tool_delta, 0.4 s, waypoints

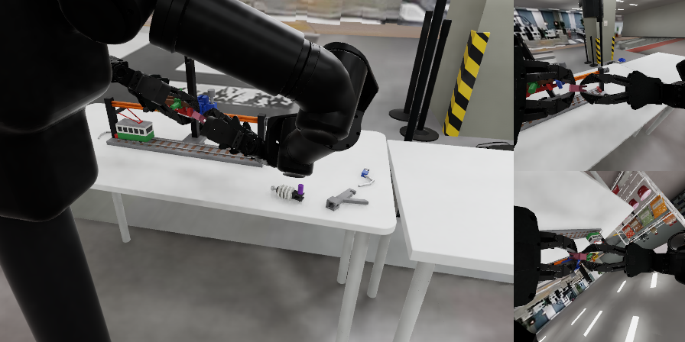R -138 380 927, -64 1 77, 44 -81 38, 17. L -173 363 937, 60 62 51, -48 79 -39, 17. Camera 559, 0 50 86, 100 -1 0

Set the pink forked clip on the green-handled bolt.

R500500500500500500516 L500498499500500500483
